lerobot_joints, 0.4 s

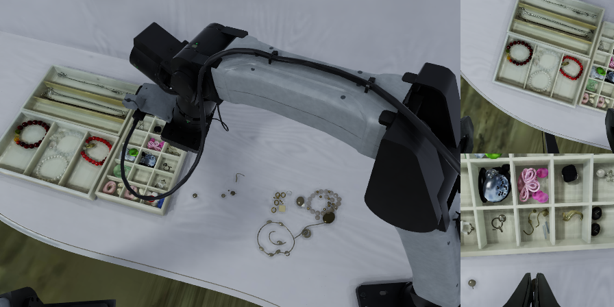R joints 51 128 112 -61 -3 -18, 303 78 84, 11 21 -97, 94 -35 3, 5. L joints 13 77 97 -84 5 12, 273 360 300, 44 1 -90, 1 -100 0, 98. Camera 8 27 608, 44 -5 -90, -6 -100 3
{"right_j1.pos": 51.1, "right_j2.pos": 128.0, "right_j3.pos": 112.5, "right_j4.pos": -60.7, "right_j5.pos": -2.6, "right_j6.pos": -18.1, "right_grip.pos": 5, "left_j1.pos": 13.4, "left_j2.pos": 77.3, "left_j3.pos": 97.0, "left_j4.pos": -83.9, "left_j5.pos": 5.2, "left_j6.pos": 11.7, "left_grip.pos": 100}

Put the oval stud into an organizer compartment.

{"right_j1.pos": 55.0, "right_j2.pos": 135.8, "right_j3.pos": 126.1, "right_j4.pos": -68.3, "right_j5.pos": -3.7, "right_j6.pos": -16.2, "right_grip.pos": 1, "left_j1.pos": 13.4, "left_j2.pos": 77.3, "left_j3.pos": 97.0, "left_j4.pos": -83.9, "left_j5.pos": 5.2, "left_j6.pos": 11.7, "left_grip.pos": 100}
